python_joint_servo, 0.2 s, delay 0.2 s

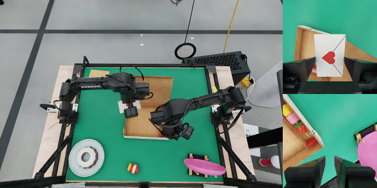R joints 12 107 92 -80 -17 -46, -115 -149 148, -27 -13 -95, -52 -82 25, 16. L joints 3 115 117 -90 0 -12, 15 81 201, 0 -4 -100, 97 24 -1, 68. Camera -284 9 1012, 40 1 -91, 1 -100 -1
right.servo_j([0.201, 1.872, 1.613, -1.389, -0.302, -0.798])
right.gripper.move(0.016)
left.servo_j([0.046, 2.002, 2.037, -1.564, -0.003, -0.203])
left.gripper.move(0.068)

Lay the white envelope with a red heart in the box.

right.servo_j([0.219, 1.835, 1.583, -1.391, -0.350, -0.704])
right.gripper.move(0.017)
left.servo_j([0.008, 2.087, 2.150, -1.568, -0.005, -0.203])
left.gripper.move(0.063)
